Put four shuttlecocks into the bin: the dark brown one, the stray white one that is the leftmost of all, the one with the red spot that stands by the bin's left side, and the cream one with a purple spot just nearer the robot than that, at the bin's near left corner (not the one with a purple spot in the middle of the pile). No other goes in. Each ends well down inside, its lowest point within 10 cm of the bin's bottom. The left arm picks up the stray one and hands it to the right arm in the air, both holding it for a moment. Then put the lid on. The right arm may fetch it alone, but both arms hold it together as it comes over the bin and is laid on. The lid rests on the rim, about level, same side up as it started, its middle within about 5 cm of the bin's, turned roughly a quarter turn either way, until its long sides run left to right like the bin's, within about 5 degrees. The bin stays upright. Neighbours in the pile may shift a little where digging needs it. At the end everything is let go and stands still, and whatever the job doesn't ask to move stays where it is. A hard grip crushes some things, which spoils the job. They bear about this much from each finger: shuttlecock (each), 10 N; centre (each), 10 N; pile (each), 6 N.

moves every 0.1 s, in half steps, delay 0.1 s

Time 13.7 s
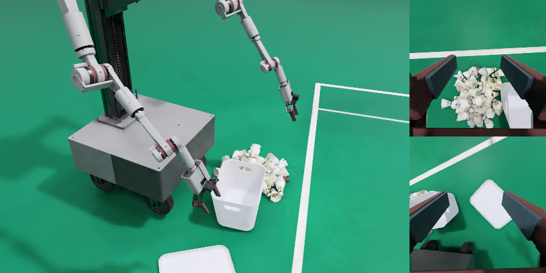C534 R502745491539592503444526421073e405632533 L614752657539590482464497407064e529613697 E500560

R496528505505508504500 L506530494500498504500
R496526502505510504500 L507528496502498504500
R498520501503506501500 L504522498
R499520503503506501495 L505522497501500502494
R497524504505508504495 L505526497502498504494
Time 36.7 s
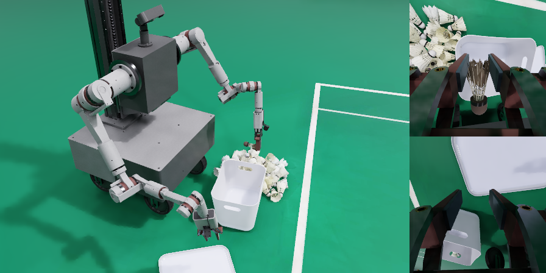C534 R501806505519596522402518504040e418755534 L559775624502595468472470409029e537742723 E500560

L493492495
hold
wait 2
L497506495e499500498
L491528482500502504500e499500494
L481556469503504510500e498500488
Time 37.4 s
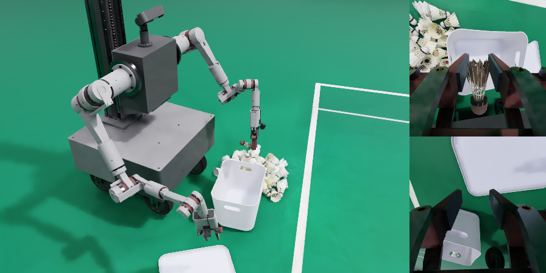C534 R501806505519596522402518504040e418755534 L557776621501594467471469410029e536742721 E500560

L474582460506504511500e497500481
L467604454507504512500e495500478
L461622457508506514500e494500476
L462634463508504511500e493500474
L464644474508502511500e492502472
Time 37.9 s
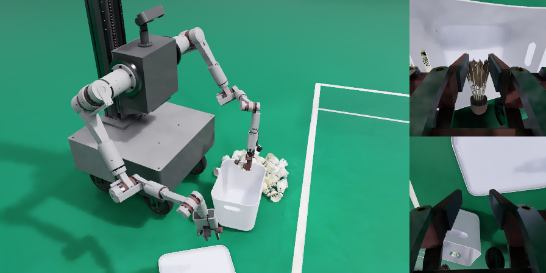C534 R501806505519596522402518504040e418755534 L548806610488595473471470409029e535743715 E500560

L464646488509502509500e492502472
L472638499510500506500e492500472
L478626510509500504500e493500474
L488610516507498501500e493500479
L494590519506498499500e493500483
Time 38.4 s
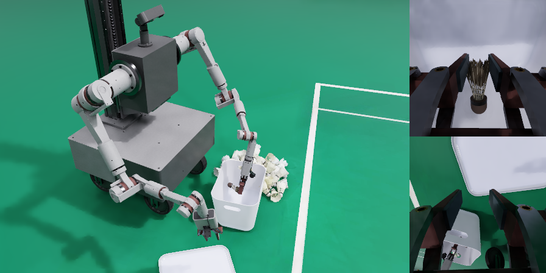C534 R501806505519596522402518504040e418755534 L541842609483596479473475407029e533743709 E500560

L499566519e495500487
L499536512504500498500e498498492
L500512504e499498494
hold
hold
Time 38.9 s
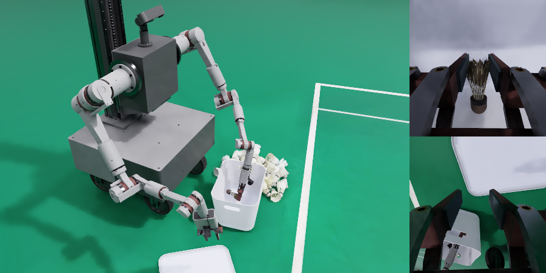C534 R501806505519596522402518504040e418755534 L540852612484597482473478406029e532743706 E500560

hold
hold
L500500500500500500514
L500498500500500500514
L500498500500500500509
hold
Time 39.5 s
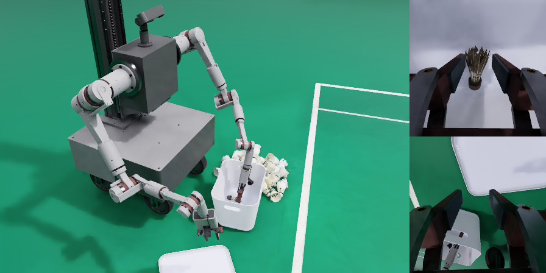C534 R501806505519596522402518504040e418755534 L541852612484597482473478406041e533743706 E500560

hold
hold
L503478505
L506456508
L514430513e501506531
L518410517e497510538
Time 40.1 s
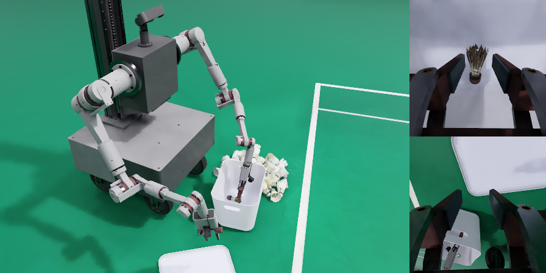C534 R501806505519596522402518504040e418755534 L542842613485597483472479406041e535742710 E500560

L516404514
L517402516
L518402517e507496521
L521404518e500500516
L517412523498496501500
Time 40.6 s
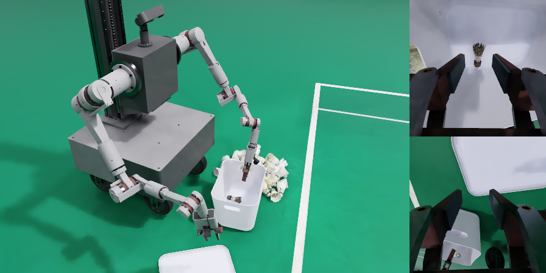C534 R501806505519596522402518504040e418755534 L547816619484597482472479406041e537741718 E500560

L520416533498492501500
L520434537499482498505
L516450534499470498505
L513456541500468500506e489512540
L513460545500470500500
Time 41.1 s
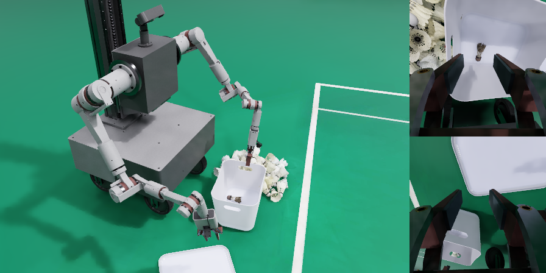C534 R501806505519596522402518504040e418755534 L551799628488597479492478403046e539741727 E500560

L513464545497468499506
L514466547499468498500
L512468548500470500506
L513468545500468500500
L512468548499468498506
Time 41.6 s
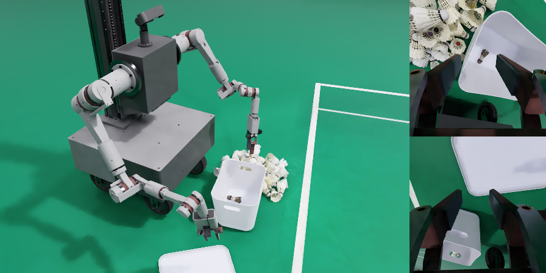C534 R501806505519596522402518504040e418755534 L555790641496597476523478405053e536743738 E500560

L512466548499470498500
L512466548500468500506
L513466545499468498500
L507482526499484498500
L500496504e505492509
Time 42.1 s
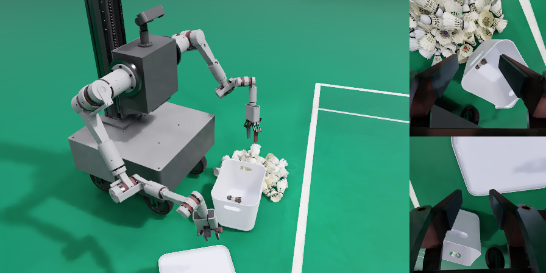C534 R501806505519596522402518504040e418755534 L558782652504597475547476415059e533744745 E500560

Le506492503
hold
hold
hold
L498518496500492504500e493504499
L493570483499472514500e475520500
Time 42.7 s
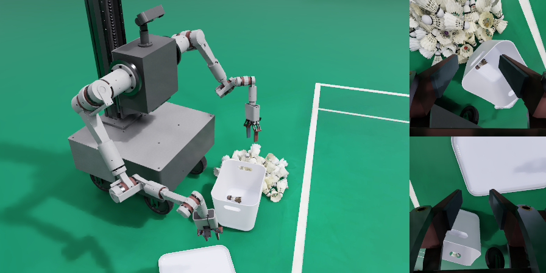C534 R501806505519596522402518504040e418755534 L558783652503597475549477416059e531745747 E500560

L483630477499452523500e451536501
L467670486502442529500e435546505
L455680497503442528500e430544505
L454658507503452523500e438536506
L464602510503472514500e457522505
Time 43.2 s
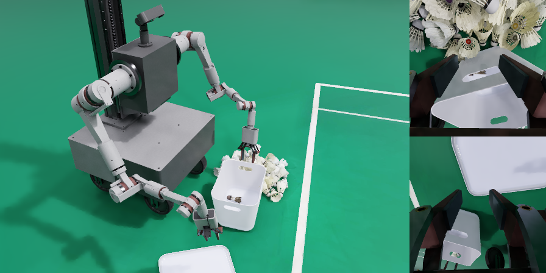C534 R501806505519596522402518504040e418755534 L550825648493596475587493451059e520753747 E500560

L483538507503490505500e483508502
L496504502
hold
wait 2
L498530492e499500494
L497586481e498504483
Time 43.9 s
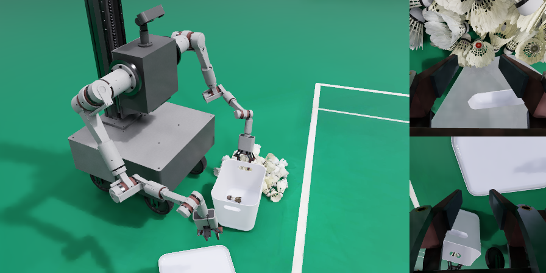C534 R501806505519596522402518504040e418755534 L549832648493597475590495456059e515756747 E500560

L493592483e497504481
L494544497e497502490
L498508501
hold
hold
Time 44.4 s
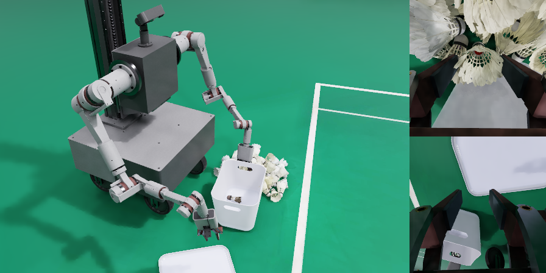C534 R501806505519596522402518504040e419755534 L547844646492597475589496455059e515756744 E500560

hold
L500498500500500500495
L500498500500500500495
L500500500500500500495
L499498498500500500495
L500498500500500500495
L500498500500500500495
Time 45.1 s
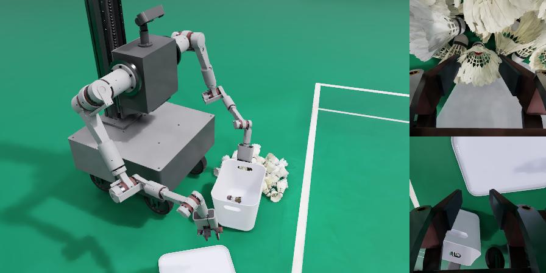C534 R501806505519596522402518504040e419755534 L547844646492597475589496455052e515756744 E500560

L500500500500500500495
L500500500500500500495
L500498500500500500495
L500498500500500500495
L500500500500500500495
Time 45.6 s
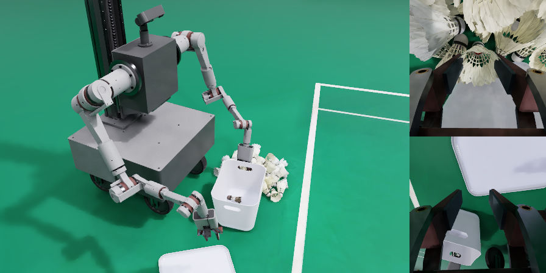C534 R501806505519596522402518504040e419755534 L547844646492597475589496455046e515756744 E500560

L500500500500500500495
L500498500500500500508
hold
hold
hold
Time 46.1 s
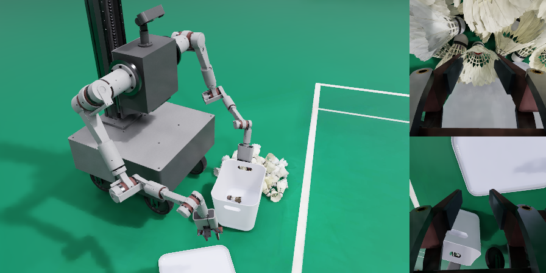C534 R501806505519596522402518504040e419755534 L547844646492597475589496455046e516756745 E500560

hold
L503476505
L504452512
L508422519
L509400525
L514394522
L517392518
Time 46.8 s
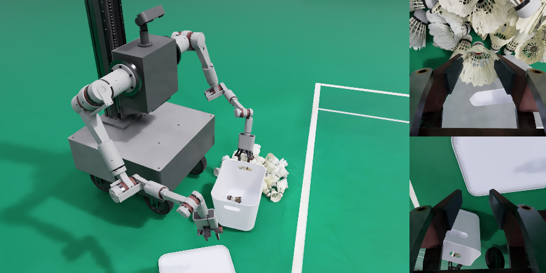C534 R501806505519596522402518504040e419755534 L548823651492597476589496455046e520752750 E500560

L519390510
L520390503
L518392488
L515394474
L508404446500498496500
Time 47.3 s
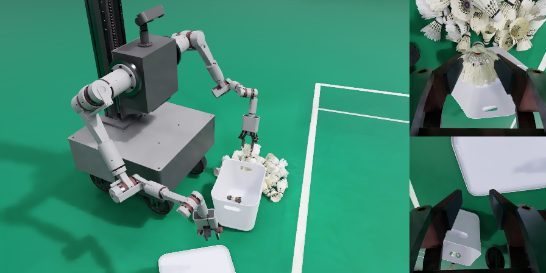C534 R501806505519596522402518504040e419755534 L552794651492597476589497455046e530745745 E500560

L501416425499496494500
L494424412499496494500
L492430409500496496500
L493460445e494502426
L499488485e483512473
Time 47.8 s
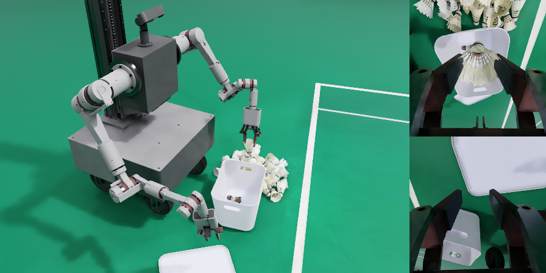C534 R501806504519596522402518504040e418755534 L552776632497597476591492458046e537742726 E500560

hold
hold
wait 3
L498506492e499500498
L494528472497502504500e496502493
L486558449498502508500e495502487
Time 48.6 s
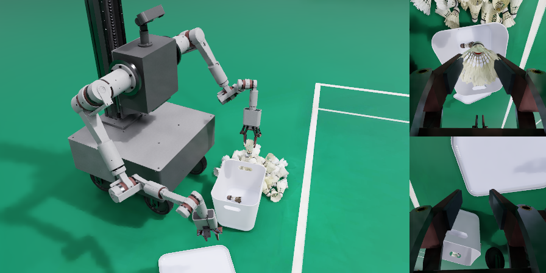C534 R501806504519596522402518504040e418755534 L552779628496597474591493458046e536743722 E500560

L482586433497502511500e494502480
L477608424497502511500e491504475
L475624427497502511500e490504473
L473634433496502509500e489504472
L480638445498498505500e489504472
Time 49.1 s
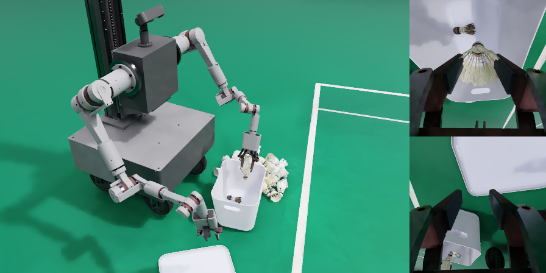C534 R501806504519596522402518504040e418755534 L546809608486594470590500457046e534744716 E500560

L483634459499498503500e489504472
L488622473498500501500e489502476
L494602485497500499500e491502480
L499574494e492502486
L499542498501498497500e494500489
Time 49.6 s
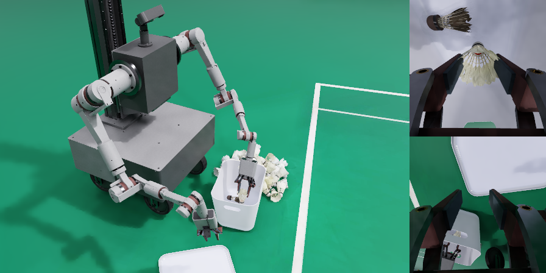C534 R501806504519596522402518504040e418755534 L544839601486594468591499458046e532745710 E500560

L499514498e498500496
hold
hold
hold
hold
L500500500500500500515
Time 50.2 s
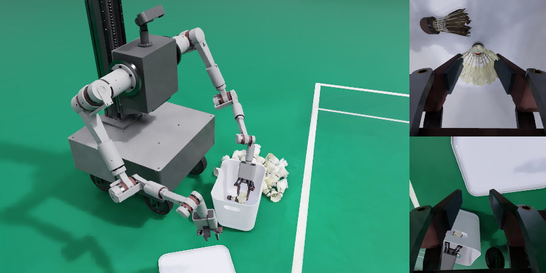C534 R501806504519596522402518504040e418755534 L543841601487594468591498458046e531745709 E500560

L500500500500500500515
L500500500500500500510
hold
hold
hold
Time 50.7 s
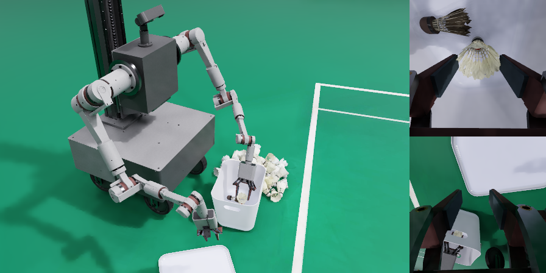C534 R501806504519596522402518504040e418755534 L543841600487594468591498458059e531745710 E500560

hold
L504476507
L506454515
L511428526e496510534
L517406532e493512538
L516400530
L516402534
